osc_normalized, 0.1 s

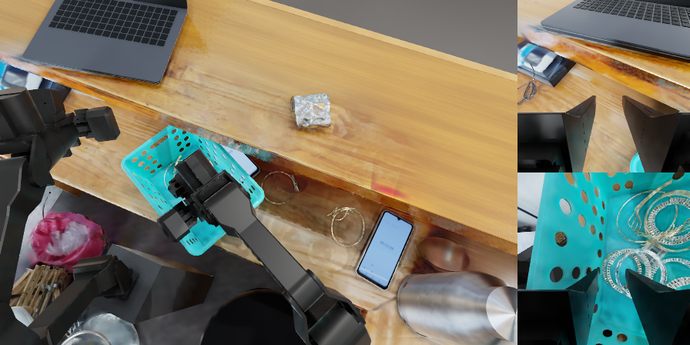R 215 220 69, -8 54 -84, 88 -35 -31, 32. L 283 473 221, 69 39 -61, 50 -87 2, 31. Camera 115 3 779, 32 13 -94, 38 -93 0

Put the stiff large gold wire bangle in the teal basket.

[-0.005, -0.052, 0.052, 0.017, -0.026, 0.013, 0.28, 0.000, 0.000, 0.000, 0.000, 0.000, 0.000, 0.26]
